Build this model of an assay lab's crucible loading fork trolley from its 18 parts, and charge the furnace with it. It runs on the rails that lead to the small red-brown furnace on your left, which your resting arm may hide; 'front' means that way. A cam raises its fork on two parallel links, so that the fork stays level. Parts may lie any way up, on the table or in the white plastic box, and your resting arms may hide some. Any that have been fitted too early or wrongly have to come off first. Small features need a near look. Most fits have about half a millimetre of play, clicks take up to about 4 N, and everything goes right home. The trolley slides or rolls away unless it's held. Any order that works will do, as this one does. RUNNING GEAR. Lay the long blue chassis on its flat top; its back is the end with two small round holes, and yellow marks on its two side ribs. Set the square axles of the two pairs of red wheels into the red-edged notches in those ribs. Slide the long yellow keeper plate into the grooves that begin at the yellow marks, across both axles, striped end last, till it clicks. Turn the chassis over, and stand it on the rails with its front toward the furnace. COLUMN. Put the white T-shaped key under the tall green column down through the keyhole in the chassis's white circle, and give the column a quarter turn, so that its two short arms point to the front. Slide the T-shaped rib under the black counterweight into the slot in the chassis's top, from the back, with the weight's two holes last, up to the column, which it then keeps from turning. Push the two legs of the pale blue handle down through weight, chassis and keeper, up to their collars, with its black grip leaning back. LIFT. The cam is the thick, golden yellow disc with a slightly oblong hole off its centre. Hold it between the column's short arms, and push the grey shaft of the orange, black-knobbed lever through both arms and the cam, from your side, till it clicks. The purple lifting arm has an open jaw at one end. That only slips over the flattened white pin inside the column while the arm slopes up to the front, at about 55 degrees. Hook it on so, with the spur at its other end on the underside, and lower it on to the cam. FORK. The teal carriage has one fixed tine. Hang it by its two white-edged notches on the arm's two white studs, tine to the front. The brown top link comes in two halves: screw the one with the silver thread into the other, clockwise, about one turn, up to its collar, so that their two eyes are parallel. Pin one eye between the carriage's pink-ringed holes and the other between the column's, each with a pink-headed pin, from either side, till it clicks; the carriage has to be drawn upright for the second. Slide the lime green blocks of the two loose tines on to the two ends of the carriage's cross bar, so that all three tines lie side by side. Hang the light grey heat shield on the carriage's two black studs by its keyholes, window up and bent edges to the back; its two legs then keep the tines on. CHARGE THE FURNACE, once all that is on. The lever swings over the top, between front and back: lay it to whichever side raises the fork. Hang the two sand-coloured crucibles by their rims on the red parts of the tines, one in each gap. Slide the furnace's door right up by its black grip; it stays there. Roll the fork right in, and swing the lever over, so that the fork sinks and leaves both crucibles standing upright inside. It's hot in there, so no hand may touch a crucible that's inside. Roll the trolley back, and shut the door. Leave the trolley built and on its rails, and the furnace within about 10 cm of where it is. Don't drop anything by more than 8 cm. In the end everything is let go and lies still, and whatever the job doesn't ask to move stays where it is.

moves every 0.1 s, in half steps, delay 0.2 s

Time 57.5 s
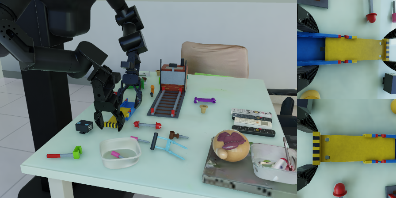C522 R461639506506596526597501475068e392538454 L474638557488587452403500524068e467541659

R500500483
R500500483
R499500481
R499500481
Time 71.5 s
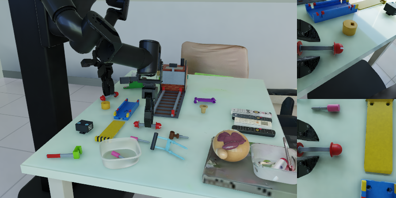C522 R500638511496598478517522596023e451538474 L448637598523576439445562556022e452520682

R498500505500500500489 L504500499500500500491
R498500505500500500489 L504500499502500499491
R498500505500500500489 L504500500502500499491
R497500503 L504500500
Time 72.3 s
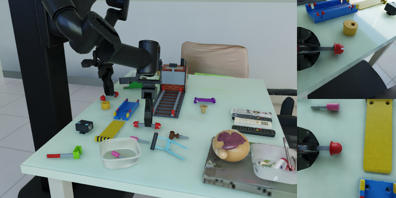C522 R499638512497598478517522596011e450538474 L448637598523576439445562556010e452520682

R500474500 L500472500
R500446500 L500444500
R489442520506502498490 L506452489505510502491
R476450536507502497490 L511474480510518504491
R466464539508502499490 L525482477510518503491
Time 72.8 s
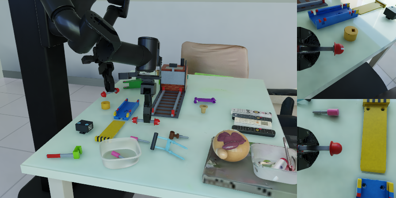C522 R498630513496598479518522596011e448538471 L448631598520578441446559560010e454515684

R462478544510502498490 L527486476510518503491
R455488548510502498490 L527490476512520502491
R451494550511502500490 L529490475509518501491
R452496552513504499490e479506491 L529490475509518501491
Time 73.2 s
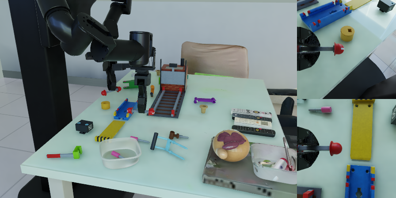C522 R490625522497599485520516597011e444539468 L453629594510584446454552572010e457512684

R451498550510504498490e479506491 L527492476512520502491
R453500549510500498490 L528492474512520502491
R451500550510502498490 L530490468512522502491
R449500551510504498490 L534490467514524503491
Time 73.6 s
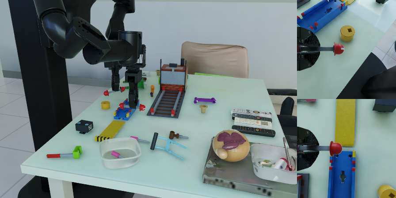C522 R481625532498600492522508597011e439542467 L457628591501589454464543583010e461513683

R459500538509502501490 L527492472507516501491
R472512526506500500490 L531492470509518501491
R479522523504502499490 L529496475517526504491
R481530518e499504507 L544490460514530503491
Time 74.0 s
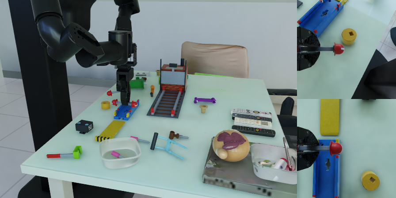C522 R474625539499600498524503597011e434544468 L461627587493592462474535590010e465517679

R492534507e506500504 L546494464516530502491
R501520497 L545494462518528501491
R502506499 L543492463519528503491
L541492464517530504491
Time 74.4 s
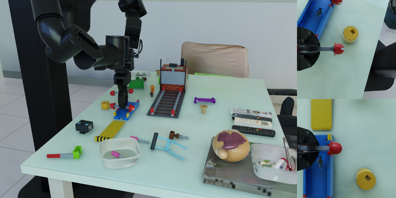C522 R471631542499600499525501597011e434545469 L468626582483596478493521598010e472524671

L542494466516528502491
L537498470516526502491
L528502474514524503491
L519502484507514501491
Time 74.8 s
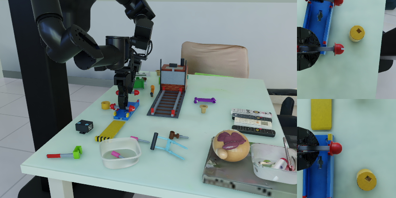C522 R471631542499600499525501597011e434546469 L476625575477597498515506599010e483531657

L513508488505508502491
L508514493508508503491e506516467
L506512489505508502491e505516470
L501514493
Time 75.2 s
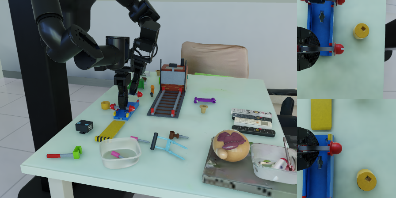C522 R471631542499600499525501597011e434546469 L479626573476597505523501597010e487534649

L499516498
L497516499
L493516499
L493514499
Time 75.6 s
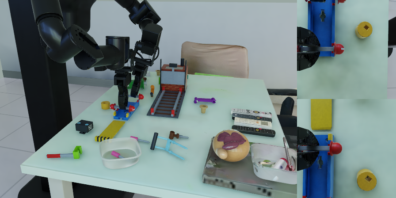C522 R471631542499600499525501597011e434546469 L481628572475597507525500597010e487536645

L493508499
L493504499
L495502498
L495502498
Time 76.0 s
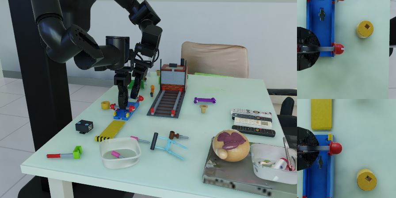C522 R471631542499600499525501597011e434546469 L480630572475597506525500597010e487536644

L495502498
L496502500
L496502500
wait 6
L499506498
L499512498
L498510501
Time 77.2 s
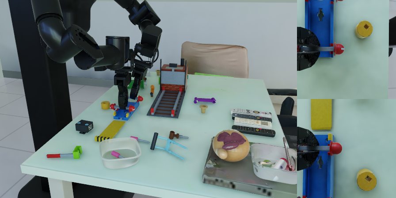C522 R471631542499600499525501597011e434546469 L480631572475597506525500597010e487536644

L499510503
L500512500
L500510500
L500510500
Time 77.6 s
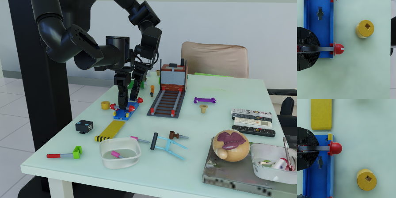C522 R471631542499600499525501597011e434546469 L480633572475597506525500597010e487537643

L500512500
L500512500
L501510502
L501508502
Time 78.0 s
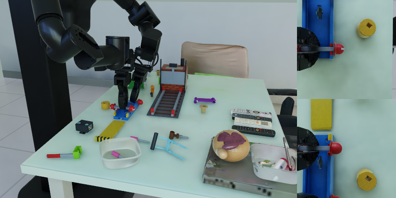C522 R471631542499600499525501597011e434546469 L480635572475597506525500597010e487538642

L500506500
L500506500
L500506500
hold
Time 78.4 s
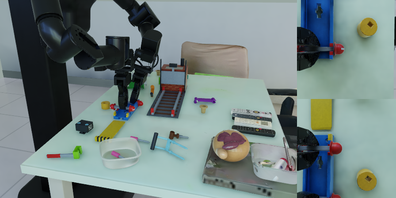C522 R471631542499600499525501597011e434546469 L480637572475597506525500597010e487538642

L500500500
hold
L500498500
hold
R504500500
R507502501
R505502502
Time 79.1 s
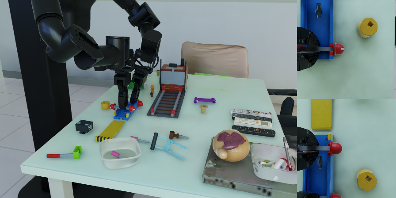C522 R471631542499600499525501597011e434546469 L480637572475597506525500597010e487538641

hold
R500506500
R499512498
R497512499
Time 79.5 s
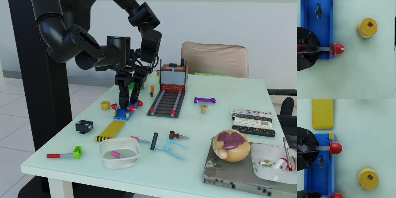C522 R472632542499600499525501597011e435546470 L480637572475597506525500597010e487538641

R496512500
R496514500
R496512500
R497514499
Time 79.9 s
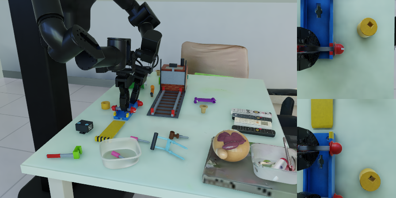C522 R472633542499600499525501597011e435546470 L480637572475597507525500597010e487538642

R496516500
R496514500
R500500500
hold
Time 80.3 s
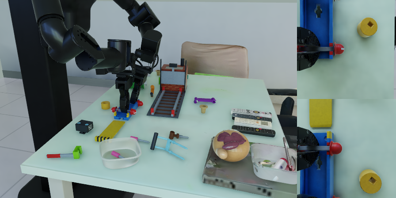C522 R472635542499600499525501597011e435546471 L480637572475597507525500597010e487538642

hold
hold
R499500498
hold
R499504498
R499508498
R499512498
R500500500
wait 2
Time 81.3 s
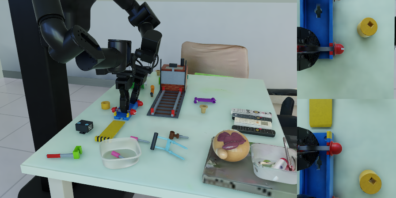C522 R472636542499600499524501597011e435546471 L480637572475597507525500597010e487538642

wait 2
R499502498
hold
R499508498
R499514498
R499512498
R500500500
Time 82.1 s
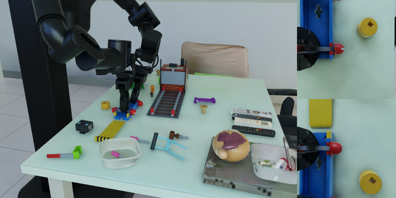C522 R472636542499600499525501597011e435546471 L480637572475597507525500597010e487538642

R500500500
hold
hold
hold
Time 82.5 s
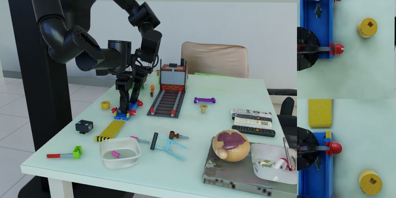C522 R472636542499600499525501597011e435546471 L480637572475597506525500597010e487538642

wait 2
R499502498
R499504498
R499506498
R499506498
R499508498
R499508498
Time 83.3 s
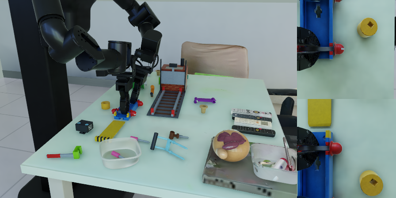C522 R472637542499600499525501597011e435546471 L480637572475597506525500597010e487538642

R499508498
R500500500
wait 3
R500500500500500500514 L500500500500500500514
R500500500500500500512 L500500500500500500512
R500500500500500500510 L500500500500500500510
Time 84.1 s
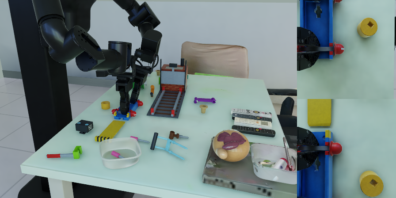C522 R473638542499600499524501597011e435546471 L480637572475597506525500597011e487538642

hold
hold
hold
hold
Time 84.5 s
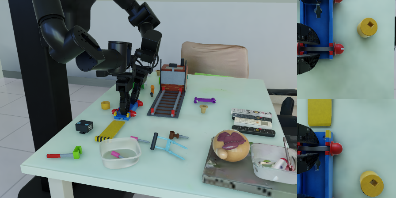C522 R473638542499600499524501597021e435546471 L480637572475597506525500597021e487538642

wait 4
L506474500
L514448497
R499474498 L517454493495484504500
R499446498 L510474494492470507500
R499452481499516498500 L503490501493466509540
R495472461499532498500 L497494499494466511540
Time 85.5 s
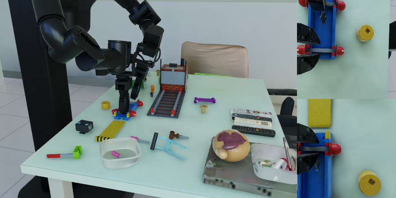C522 R472633542498600499524502597021e433546470 L481629571471596502515503599021e487536646

R483490448500536500540 L497498499494464511540
R484496450500536500540 L499500498494464511540
R482500451500536500540 L497500499494466511530
R483500453499536498540 L497498499493466509518
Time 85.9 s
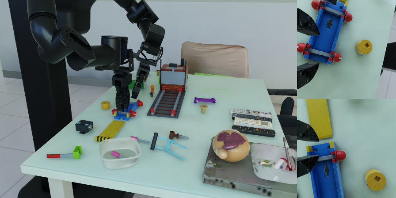C522 R471630534499600499544501590039e427545464 L481628570465593491493507599066e484535651

R482500451499536498530 L496498501494466511507
R481500454500536500519 L496500501494466511500
R482500451498536501508 L500500500496464510500
R485500452500536500500 L497500499496466510500
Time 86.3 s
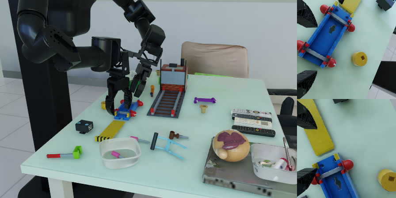C522 R468630524500600498566501575085e418543459 L480628570461589477468511594090e479534657

R485500452500536500500 L497500499493466509500
R484500450498536501500 L496500501494466511500
R483500453500536500500 L497500503494466511500
R482500451500538500500 L498500501494466511500
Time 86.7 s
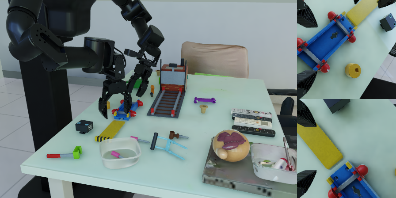C522 R465631513499600497585502552090e409541455 L479627569462584462442511581090e474533663

R482500449499538498500 L497500503496466510500
R483500453499536498500 L498500501496466510500
R481500454498536501500 L498500501494466511500
R485500452498536501500 L499500503494466511500
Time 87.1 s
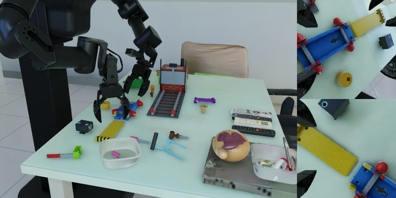C522 R461631503500600497596501527090e402539453 L478627568467579449423509563090e470531668

R485500452500536500500 L497500503496466510500
R486500450500536500500 L496500501496466510500e468498517
R486498454499532498500 L496502501495470509500e469500515
R489498461499528498500 L496504501497474508500
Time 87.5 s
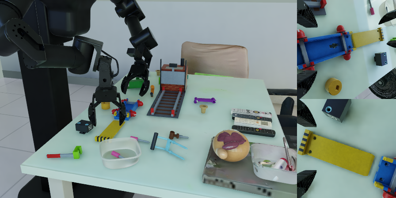C522 R458632493499600497600501501090e397537452 L478627567475574438409505542090e465530671

R490498476500518500500 L499502503498484505500
R494498481500514500500 L500502500497486503500
R494498481500514500500 L503506497497486503500
R495498483500512500500 L497506499500490504500
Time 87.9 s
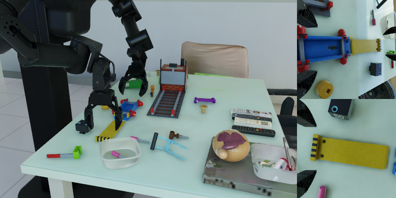C522 R457632487499600497599500486090e394535451 L477627567481571432404502528090e461530673

R497498488500508500500 L500508496
R498498490500508500500 L501510491
R498498490500508500500 L503512490
R498498490500506500500 L501512491
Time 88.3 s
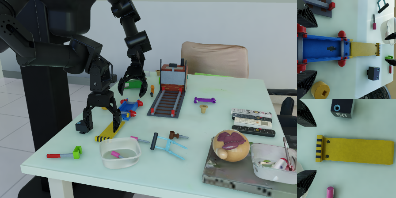C522 R456632484499600497598501479090e393535451 L477628566482570431403500525090e460531672

R499498492500506500500 L500512494
R500498494 L500508496
L502504499
hold
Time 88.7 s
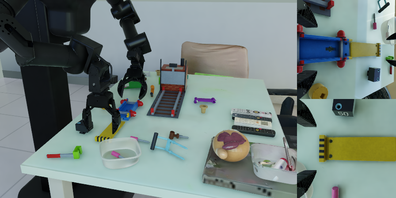C522 R455632483498600497597501475090e392534451 L476630564482571431403500524090e460533671

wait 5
R500518500 L497514488
R500532500 L494524479
R497532499 L491520478
R496526501 L495518483
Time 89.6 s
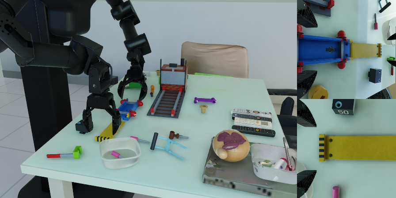C522 R456634482499600497597500475090e392535451 L476633562483571431403500524090e460535669

R498524501 L496516484
R499520503 L497514486
R498518501 L498512490
R499512503 L500508494
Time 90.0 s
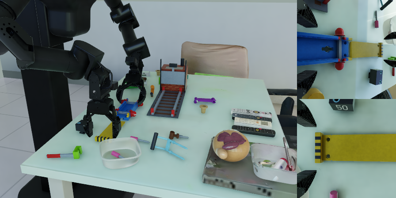C522 R456639482499600497597500475090e392537453 L475636559483571431403500524090e459539666

R498512501 L497506493
R499514503 L498508490
R498516501 L496510491
R499510503500500500460 L498506494500500500460
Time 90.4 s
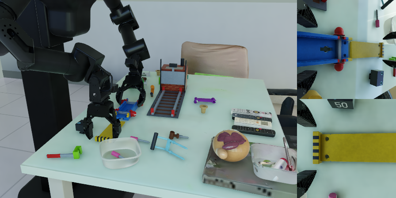C522 R456641482499600497597500475090e392538454 L474638557483571431403500524090e459540664

R499506503500500500460 L499502498500500500460
R499502503500500500460 L502500499500500500460
R498502501500500500460 L500500500500500500460
R498502501500500500460 L500500500500500500460
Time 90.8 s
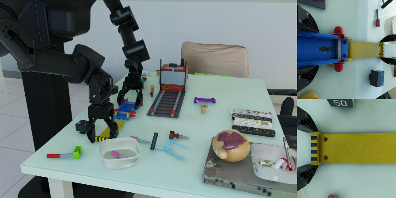C522 R455642482499600497597500475068e392538454 L474638556483571431403500524068e459541663

R498502501500500500460 L500500500500500500460
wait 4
R498474501
R498446501
R503460497
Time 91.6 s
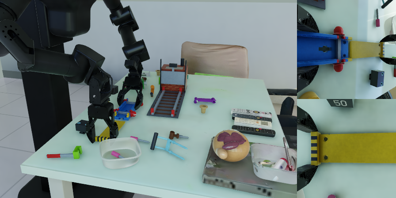C522 R455641482498600497597501474068e392537453 L474638556483571432403500524068e459541663

R501490493504500499490
R500504500
R504504505
R505506513
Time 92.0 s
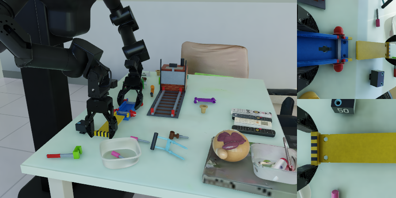C522 R455636482499600498597501475068e391535452 L474638556483571432403500524068e459541663

R503506514
R503504507
hold
hold
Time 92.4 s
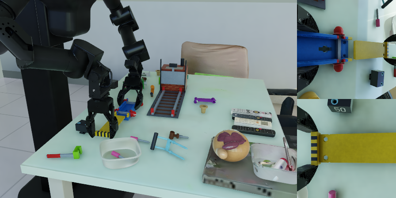C522 R455637484499600498597501475068e392536453 L474638556483571432403500524068e459541663

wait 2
R503502501502500499490
R504502500
R506500504
R504500511
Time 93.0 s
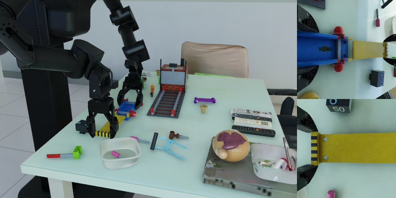C522 R456637484499600499597501474068e392537453 L474638556483571432403500524068e459541663

R503500514
R503502514
R503500514
R503500512
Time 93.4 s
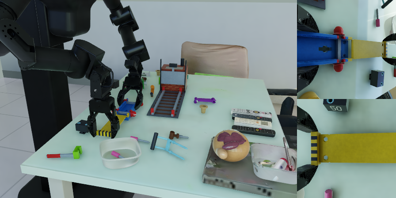C522 R457638486499600499597500475068e393538454 L474638556483571432403500524068e459541663

R503500514
R504500516
R502500510
R502500510
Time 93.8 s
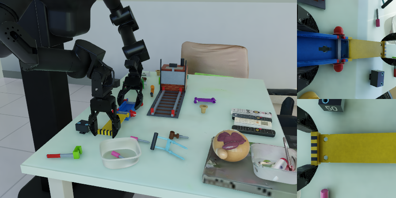C522 R457638488499600499597500474068e393539455 L474638556483571432403500524068e459541663

R503500512
R503502514
R503502512
R503500514
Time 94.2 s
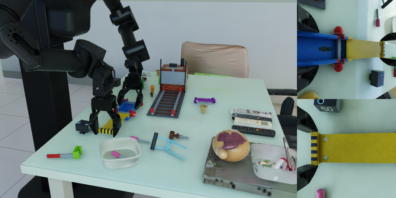C522 R458638491499600499597500475068e394541456 L474638556483571432403500524068e459541663

R503500514
R503500514
R503500514
R503500514
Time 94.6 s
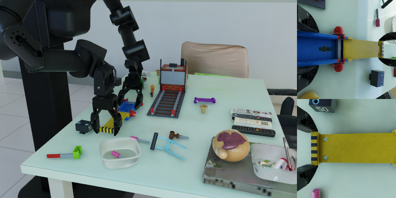C522 R458638493499600499597501474068e395542458 L474638556483571432403500524068e459541663

R503500514
R503500514
R503500514
R504500516
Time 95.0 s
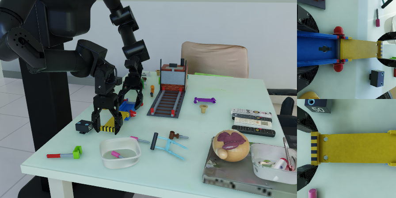C522 R459638495499600499597500474068e396544459 L474638556483571432403500524068e459541663

R504502516
R504500516
R503500514
R504500516
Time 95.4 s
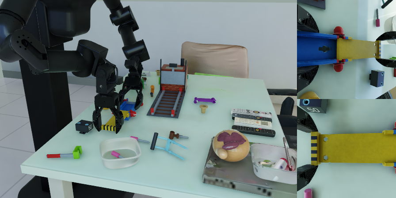C522 R460638498499600499597500474068e397545460 L474638556483571432403500524068e459541663

R506500519
R505500517
R505500517
R504500516
